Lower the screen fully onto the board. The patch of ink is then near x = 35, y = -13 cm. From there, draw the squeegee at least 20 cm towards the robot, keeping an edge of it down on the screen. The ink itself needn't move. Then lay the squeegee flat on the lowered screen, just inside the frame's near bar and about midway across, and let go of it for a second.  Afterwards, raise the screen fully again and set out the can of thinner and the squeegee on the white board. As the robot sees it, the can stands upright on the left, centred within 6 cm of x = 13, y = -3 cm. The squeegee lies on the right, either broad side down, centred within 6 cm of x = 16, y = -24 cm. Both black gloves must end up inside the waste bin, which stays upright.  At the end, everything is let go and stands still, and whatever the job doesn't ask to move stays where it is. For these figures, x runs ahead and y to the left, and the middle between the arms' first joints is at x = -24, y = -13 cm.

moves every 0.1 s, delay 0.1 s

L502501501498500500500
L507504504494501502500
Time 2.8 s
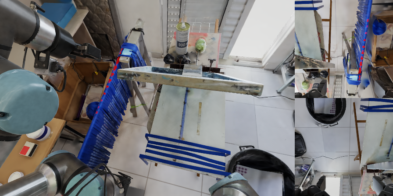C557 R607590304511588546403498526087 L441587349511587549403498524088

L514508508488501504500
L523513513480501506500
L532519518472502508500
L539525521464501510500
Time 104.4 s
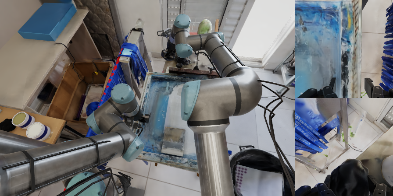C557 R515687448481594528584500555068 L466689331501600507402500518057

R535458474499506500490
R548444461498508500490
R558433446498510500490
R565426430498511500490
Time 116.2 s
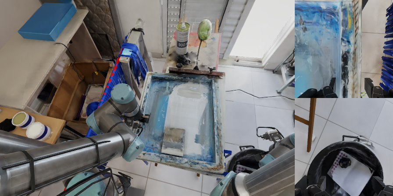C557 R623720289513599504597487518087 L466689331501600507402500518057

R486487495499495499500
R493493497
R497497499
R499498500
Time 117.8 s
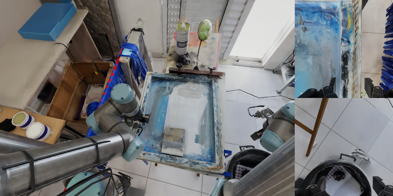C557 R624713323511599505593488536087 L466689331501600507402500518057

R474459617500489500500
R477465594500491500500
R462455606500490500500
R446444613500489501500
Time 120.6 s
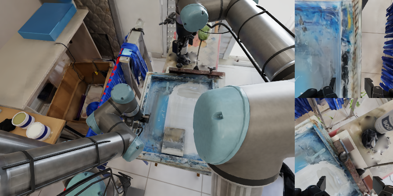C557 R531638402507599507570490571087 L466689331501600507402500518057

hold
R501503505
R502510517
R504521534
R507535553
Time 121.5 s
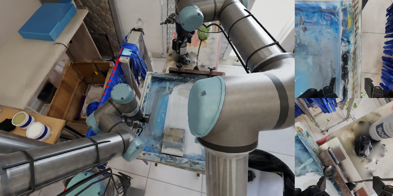C557 R534655424507599508570490570087 L466689331501600507402500518057

R516591572
R515588561
R514579547
R511561533
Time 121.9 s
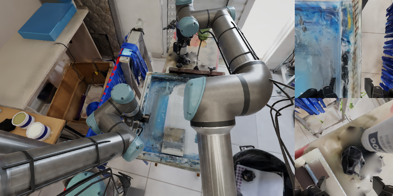C557 R537675440507599508570490570087 L466689331501600507402500518057

R507541520
R505524511
R503513505
R502506502
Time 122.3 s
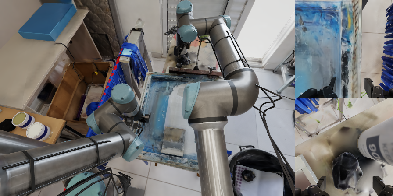C557 R538683444507599508570490570087 L466689331501600507402500518057

R501503500
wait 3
R501506500
R501512501
R501518501
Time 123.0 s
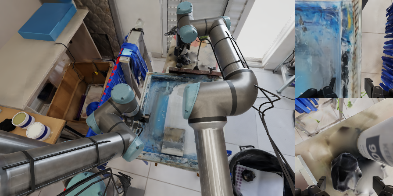C557 R538683444507599508570489570087 L466689331501600507402500518057

R501520501
R501522501
R501523501
R501519500
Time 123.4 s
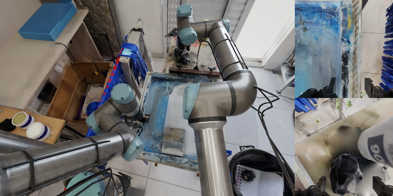C557 R539688445507599508570489570087 L466689331501600507402500518057

R501519500
R501520500
R501521500
R501522500
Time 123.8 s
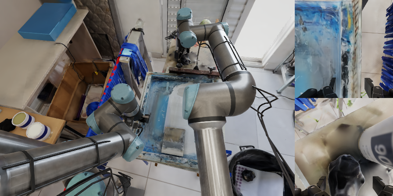C557 R539692445507599508570489570087 L466689331501600507402500518057

R501518500
R500514500
R500511499
R500508499499499500460
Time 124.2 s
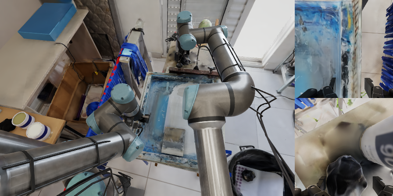C557 R539696445507599508570489570087 L466689331501600507402500518057

R500505499499499500460
R500504499499499500460
R500502499
R500498500500500500460
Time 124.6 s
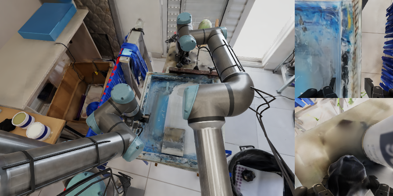C557 R539697445507600507570490571071 L466689331501600507402500518057

R500496500500500500460
R499492500500500500460
R499487500500500500460
R499482500
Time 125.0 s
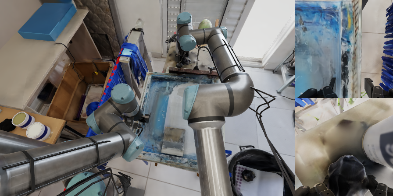C557 R539697445507600507570490571071 L466689331501600507402500518057

R499478500
R499480500
R499477501
R499476500
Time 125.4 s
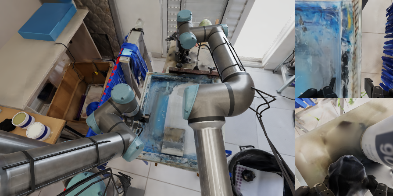C557 R539693445507600506570491571071 L466689331501600507402500518057

R499479501
R499483500
R499488501
R499492501
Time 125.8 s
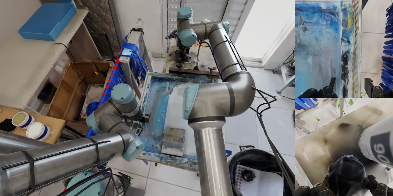C557 R539689445507600506570491571071 L466689331501600507402500518057

R499494501
R499495501
R499496500
R499496500
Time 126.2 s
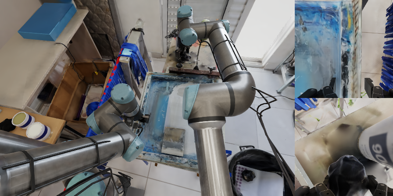C557 R539688445507600507570490571071 L466689331501600507402500518057

R499498500
hold
R500502499
R500503499
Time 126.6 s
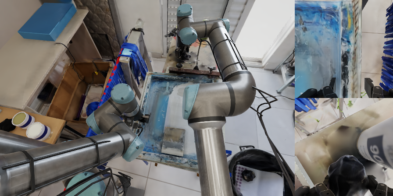C557 R539687445507599507570490571071 L466689331501600507402500518057

R500504499
R500503499
R500503499
R500503499
R500502500
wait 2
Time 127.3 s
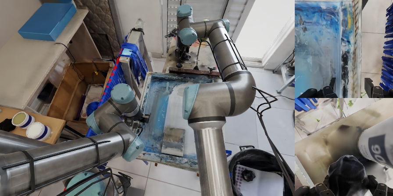C557 R539688445507600507570490571071 L466689331501600507402500518057

hold
R500497501
R500497501
R500498501
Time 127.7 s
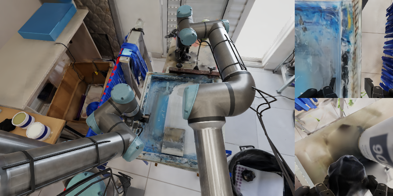C557 R539688445507600507570490571071 L466689331501600507402500518057

R500498501
R500495499
R499488495501502500490
R498477488500503499490
R496466477500505499490
R495456465499506499490
R494446453499508500490
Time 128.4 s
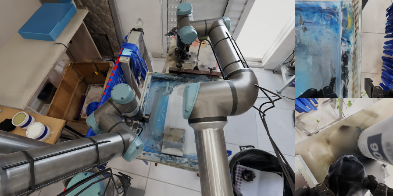C557 R538680441508599507572489569071 L466689331501600507402500518057

R493439440499509500490
R492436427499510500490
R492436415499511500490
R493440405499511499490
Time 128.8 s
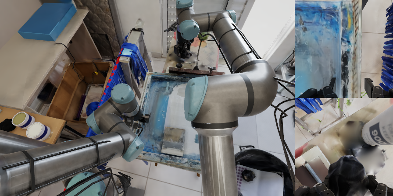C557 R536666428508599506577490564071 L466689331501600507402500518057

R494446399499511499490
R495454397499510499490
R496462399499509499490
R497471407499508500490
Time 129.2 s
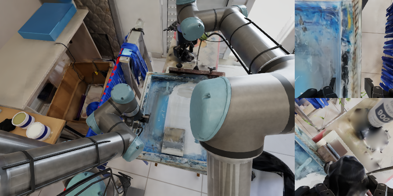C557 R535653405509599505582489557071 L466689331501600507402500518057

R498480420499507500490
R499488439499505500490
R500494459500503500490
R500498475
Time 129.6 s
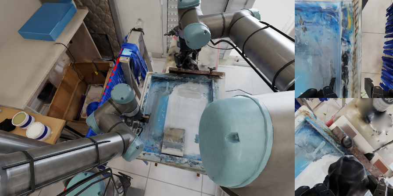C557 R535647387510599505585489552071 L466689331501600507402500518057

R500500486
R500501492
R500502495
R500502497
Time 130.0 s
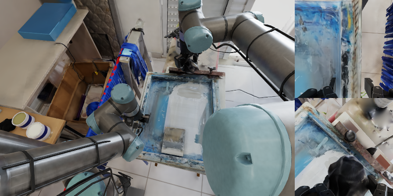C557 R535647384510599505585489552071 L466689331501600507402500518057

R500502498
hold
hold
hold
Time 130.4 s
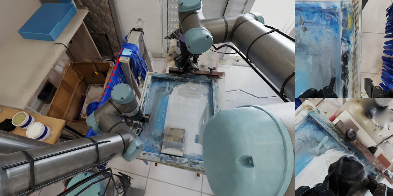C557 R535648384510599504585489551071 L466689331501600507402500518057

R511506501499501499490
R541524497497504498490
R585550489494507497490
R634580472491512496490
R618571473492510497490
R589554476494508498490
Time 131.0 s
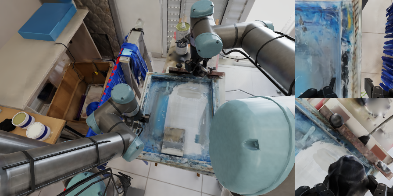C557 R556660381513599499588489546071 L466689331501600507402500518057

R610567456491510498490
R584552463493508499490
R621577431489512499490
R596561441491509500490
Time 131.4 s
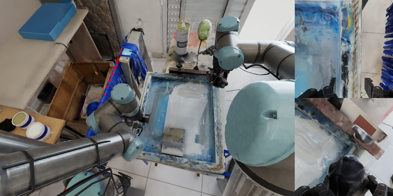C557 R583676370514599491591491539071 L466689331501600507402500518057

R620580406488513500490
R591562422491510501490
R566546439493508501490
R576558410491510502490
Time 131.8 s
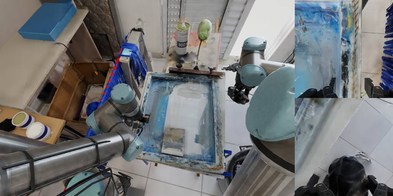C557 R607691352512598482595494532071 L466689331501600507402500518057

R556544428493508502490
R569559390490511503490
R551546412492509503490
R552553386490511504490
